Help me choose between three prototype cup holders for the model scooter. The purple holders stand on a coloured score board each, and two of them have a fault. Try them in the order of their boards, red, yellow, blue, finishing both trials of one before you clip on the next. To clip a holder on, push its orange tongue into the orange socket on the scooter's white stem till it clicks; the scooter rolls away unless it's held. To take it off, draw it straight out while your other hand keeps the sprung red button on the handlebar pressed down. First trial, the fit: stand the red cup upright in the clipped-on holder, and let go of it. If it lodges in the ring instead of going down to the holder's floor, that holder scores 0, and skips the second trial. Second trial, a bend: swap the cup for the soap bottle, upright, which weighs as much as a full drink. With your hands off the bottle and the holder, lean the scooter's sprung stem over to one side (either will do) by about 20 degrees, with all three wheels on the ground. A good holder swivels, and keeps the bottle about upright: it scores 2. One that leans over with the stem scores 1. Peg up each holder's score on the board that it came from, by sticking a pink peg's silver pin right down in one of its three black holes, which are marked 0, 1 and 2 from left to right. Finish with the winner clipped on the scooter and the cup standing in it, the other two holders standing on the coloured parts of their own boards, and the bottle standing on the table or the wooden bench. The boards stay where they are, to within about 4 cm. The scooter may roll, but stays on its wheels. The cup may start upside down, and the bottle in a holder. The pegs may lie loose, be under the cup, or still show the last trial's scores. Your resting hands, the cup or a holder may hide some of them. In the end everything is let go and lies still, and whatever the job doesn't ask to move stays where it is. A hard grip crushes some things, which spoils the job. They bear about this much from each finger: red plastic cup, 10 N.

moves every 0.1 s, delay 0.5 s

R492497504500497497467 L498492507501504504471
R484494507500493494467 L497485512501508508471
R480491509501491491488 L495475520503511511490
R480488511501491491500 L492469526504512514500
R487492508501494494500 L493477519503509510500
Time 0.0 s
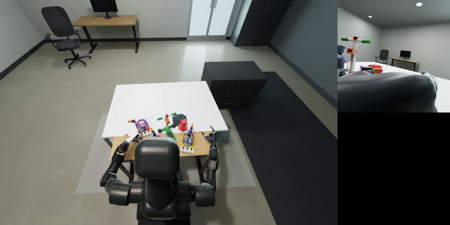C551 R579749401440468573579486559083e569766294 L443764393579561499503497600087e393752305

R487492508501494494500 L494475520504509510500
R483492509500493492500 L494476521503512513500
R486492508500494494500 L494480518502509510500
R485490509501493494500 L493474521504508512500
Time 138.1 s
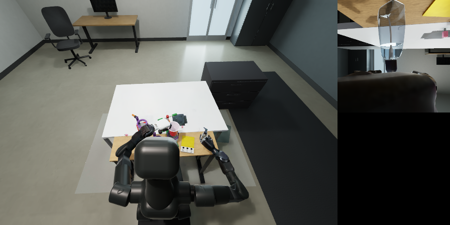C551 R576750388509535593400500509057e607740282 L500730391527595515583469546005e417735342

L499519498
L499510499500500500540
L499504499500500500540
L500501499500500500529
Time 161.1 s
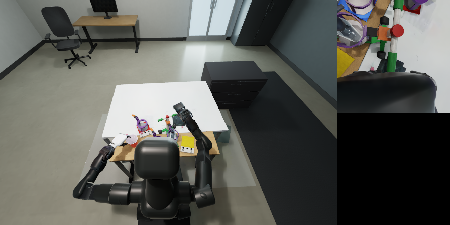C551 R514720428469594516452470582052e559714351 L414750377518596523546471584044e369732285

R497511501
R495522502
R493529501
R493535500
R496524499498501499460
R498513498498501499460
R500505500499500499477
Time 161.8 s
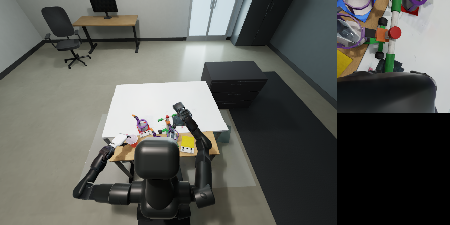C551 R512720429468593518451467581052e558715350 L414750377518596523546471584044e369732285

R501503500499500499486
R501503499499500499486
R501504499499500499486
R507505502498500502490
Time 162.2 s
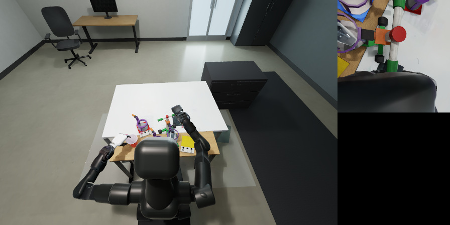C551 R510729429468593517452469582018e557719349 L414750377518596523546471584044e369732285

R512506505497500506490
R516507506496500508490
R517508506496500508490
R517509506496500507490e505505497
R516509506496500507490e504504497
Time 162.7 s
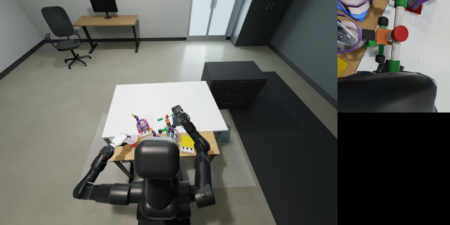C551 R510729430468593516452469582018e557720349 L414750377518596523546471584044e369732285

R515510506496500508490
R515510506496501508490
R515511505496501507490
R513510505497501506490
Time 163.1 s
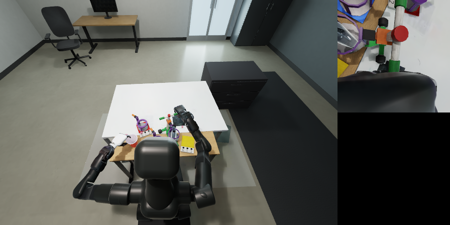C551 R516732432457589511455468584018e559720349 L414750377518596523546471584044e369732285

R512509504497501505490
R509507502498501503490
R508506502498501503490
R508507502498500503490
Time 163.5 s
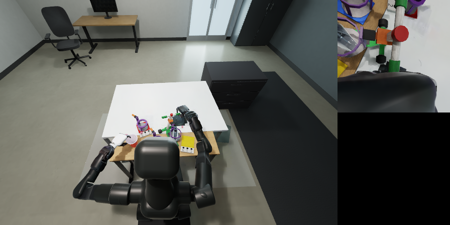C551 R520734434449586507458468585018e560721348 L414750377518596523546471584044e369732285

R509508503498500504490
R509507503498501504490
R507505502
R505504501
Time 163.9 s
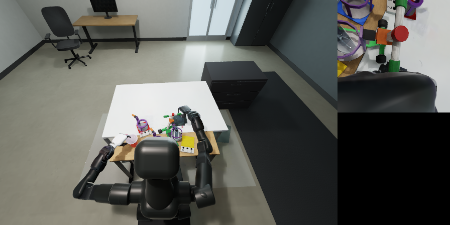C551 R523736435444583505460467586018e561720348 L414750377518596523546471584044e369732285

R504503500
R503503500
R503503500
R503502500
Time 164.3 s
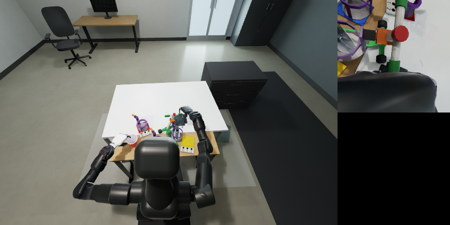C551 R525737436440580504462467586019e562720348 L414750377518596523546471584044e369732285

R503502500e504497500
R503502500
R503502500
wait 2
R494497499501500496490
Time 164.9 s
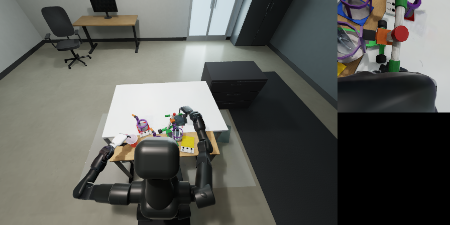C551 R525737436440580504462467586019e562720348 L414750377518596523546471584044e369732285

R488493498503499493490
R482488496504498491490
R480486495505498490490
R479486494505498490490
R479487492505498491490
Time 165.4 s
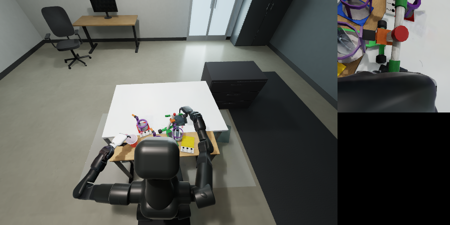C551 R524737436442581505462467586019e562720348 L414750377518596523546471584044e369732285

R479488491505498491490
R479489491505498491490
R479490491505498492490
R479490491504498492490
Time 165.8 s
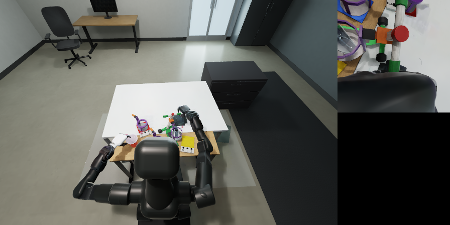C551 R519734435453588510458468585019e560719349 L414750377518596523546471584044e369732285

R482492492503498494490
R484494493502498496490
R488495495501498498536
R491497497500498500536
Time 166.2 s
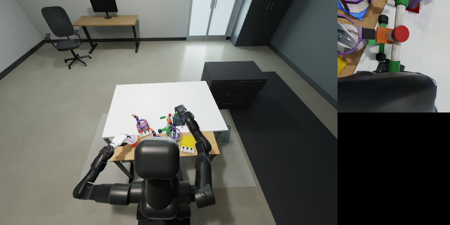C551 R515731433463592515454469583019e558719349 L414750377518596523546471584044e369732285

R492497498500498501524
R494496498500498501506
R494495498
R494496498
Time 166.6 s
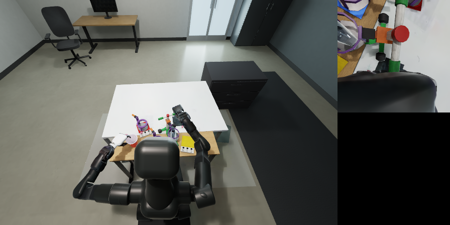C551 R511730431470594517452470582032e557719350 L414750377518596523546471584044e369732285

R495497499
R500485499
R504472500
R507464501
